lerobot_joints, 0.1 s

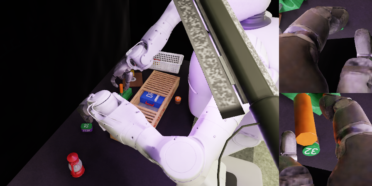R joints 111 -3 -48 79 -45 -7 -38, 514 9 98, 0 -1 -100, -99 11 0, 40, tips -51 -70 201, -48 -119 201, -26 -77 96, -5 -81 91, 14 -87 80. L joints 40 -59 50 95 -102 24 -10, 498 258 142, 6 -34 -94, 98 18 0, 16, tips -40 83 193, -39 105 192, -22 72 103, -2 75 100, 16 82 88. Camera 82 756 804, 30 -69 -66, -91 -40 1
{"right_j1.pos": 111.0, "right_j2.pos": -3.0, "right_j3.pos": -47.5, "right_j4.pos": 79.2, "right_j5.pos": -45.0, "right_j6.pos": -7.0, "right_j7.pos": -38.3, "right_grip.pos": 43, "right_thumb_x.pos": -51.0, "right_thumb_y.pos": -69.6, "right_thumb_z.pos": 200.7, "right_index_x.pos": -48.1, "right_index_y.pos": -118.8, "right_index_z.pos": 200.6, "right_middle_x.pos": -25.6, "right_middle_y.pos": -77.0, "right_middle_z.pos": 96.2, "right_ring_x.pos": -5.2, "right_ring_y.pos": -81.2, "right_ring_z.pos": 91.4, "right_little_x.pos": 14.0, "right_little_y.pos": -86.7, "right_little_z.pos": 80.5, "left_j1.pos": 39.8, "left_j2.pos": -59.4, "left_j3.pos": 49.9, "left_j4.pos": 95.4, "left_j5.pos": -102.3, "left_j6.pos": 24.3, "left_j7.pos": -10.4, "left_grip.pos": 17, "left_thumb_x.pos": -40.0, "left_thumb_y.pos": 82.9, "left_thumb_z.pos": 193.5, "left_index_x.pos": -38.9, "left_index_y.pos": 105.0, "left_index_z.pos": 192.0, "left_middle_x.pos": -21.9, "left_middle_y.pos": 71.9, "left_middle_z.pos": 103.0, "left_ring_x.pos": -2.0, "left_ring_y.pos": 75.2, "left_ring_z.pos": 100.1, "left_little_x.pos": 16.2, "left_little_y.pos": 82.3, "left_little_z.pos": 87.7}

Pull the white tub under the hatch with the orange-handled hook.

{"right_j1.pos": 110.7, "right_j2.pos": -2.5, "right_j3.pos": -47.7, "right_j4.pos": 78.6, "right_j5.pos": -44.8, "right_j6.pos": -6.9, "right_j7.pos": -38.0, "right_grip.pos": 46, "right_thumb_x.pos": -51.0, "right_thumb_y.pos": -69.7, "right_thumb_z.pos": 200.7, "right_index_x.pos": -48.0, "right_index_y.pos": -118.6, "right_index_z.pos": 200.5, "right_middle_x.pos": -25.6, "right_middle_y.pos": -77.0, "right_middle_z.pos": 96.2, "right_ring_x.pos": -5.2, "right_ring_y.pos": -81.2, "right_ring_z.pos": 91.4, "right_little_x.pos": 14.0, "right_little_y.pos": -86.7, "right_little_z.pos": 80.5, "left_j1.pos": 39.8, "left_j2.pos": -59.4, "left_j3.pos": 49.9, "left_j4.pos": 95.4, "left_j5.pos": -102.3, "left_j6.pos": 24.3, "left_j7.pos": -10.4, "left_grip.pos": 20, "left_thumb_x.pos": -39.9, "left_thumb_y.pos": 83.2, "left_thumb_z.pos": 193.3, "left_index_x.pos": -38.8, "left_index_y.pos": 104.8, "left_index_z.pos": 191.9, "left_middle_x.pos": -21.9, "left_middle_y.pos": 71.9, "left_middle_z.pos": 103.0, "left_ring_x.pos": -2.0, "left_ring_y.pos": 75.2, "left_ring_z.pos": 100.1, "left_little_x.pos": 16.1, "left_little_y.pos": 82.4, "left_little_z.pos": 87.6}
